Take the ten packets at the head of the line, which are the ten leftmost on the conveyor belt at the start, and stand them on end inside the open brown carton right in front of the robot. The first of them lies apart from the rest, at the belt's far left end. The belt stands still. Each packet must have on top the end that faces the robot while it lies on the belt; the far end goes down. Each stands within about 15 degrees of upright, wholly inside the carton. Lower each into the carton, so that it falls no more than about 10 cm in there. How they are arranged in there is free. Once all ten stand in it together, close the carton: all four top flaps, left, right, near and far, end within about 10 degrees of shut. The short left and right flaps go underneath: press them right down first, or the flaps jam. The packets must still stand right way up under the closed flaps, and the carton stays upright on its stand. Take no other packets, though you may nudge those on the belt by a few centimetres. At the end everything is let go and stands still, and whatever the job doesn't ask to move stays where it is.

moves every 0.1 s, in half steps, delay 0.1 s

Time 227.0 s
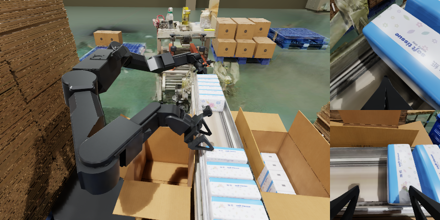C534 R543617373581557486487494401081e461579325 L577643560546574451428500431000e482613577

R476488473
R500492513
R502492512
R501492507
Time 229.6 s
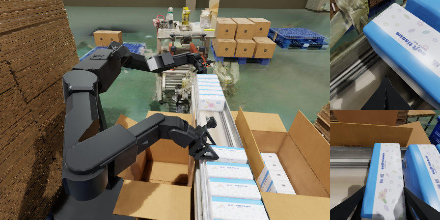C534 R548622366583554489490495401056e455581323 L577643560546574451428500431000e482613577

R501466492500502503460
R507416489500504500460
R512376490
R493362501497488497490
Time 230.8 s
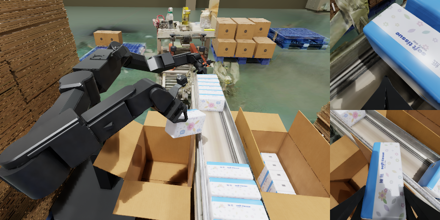C534 R513594384551577537564494423056e429570318 L577643560546574451428500431000e482613577

R433552554481442518490
R473590550481458518490
R505618550481472515490
R512604531486486514490
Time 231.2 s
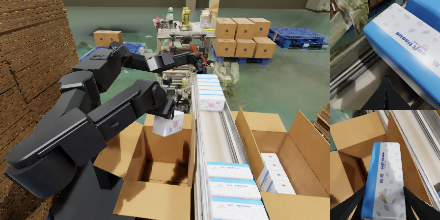C534 R504605394530586540587492451056e434570318 L577643560546574451428500431000e482613577

R512574521490492510490
R513536503494498502490
R501516502
R503508495
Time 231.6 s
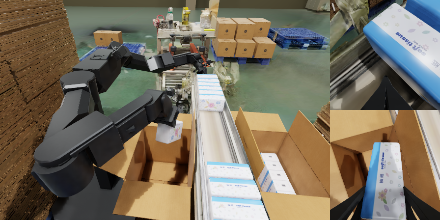C534 R505616398524590537591493458056e444572320 L577643560546574451428500431000e482613577

R505506493
R503506495
R503506495
R503506495
R503504495
R502502496
hold
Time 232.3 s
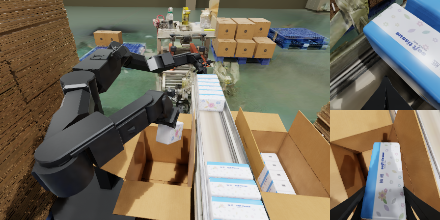C534 R505617398524590536590494457056e445572320 L577643560546574451428500431000e482613577

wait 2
R505524496494494502490
R508546491488490504490
R514584489480482511490
R520606486472474513490
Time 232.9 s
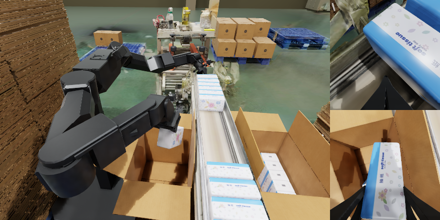C534 R507623396521593531592492462056e448574321 L577643560546574451428500431000e482613577

R521624481467478516490
R521624475467480516490
R515620467467486519490
R514618460462494520490
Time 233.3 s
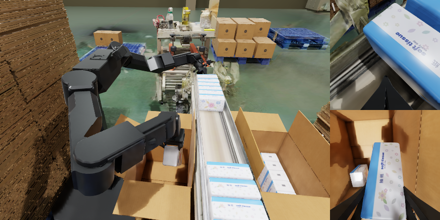C534 R510644392510599514598493479056e460579325 L577643560546574451428500431000e482613577

R510614458461498519490
R507612458460500517490
R507608464455500511490e575532555
R509606470451500506490e582534567
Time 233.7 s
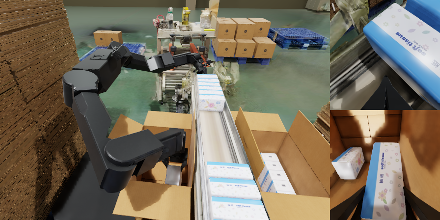C534 R512670381498598481598499483056e475588334 L577643560546574451428500431000e482613577

R506596479451496503490
R509592485455498498490
R500584490473500501490
R498574494488500504490e532536546
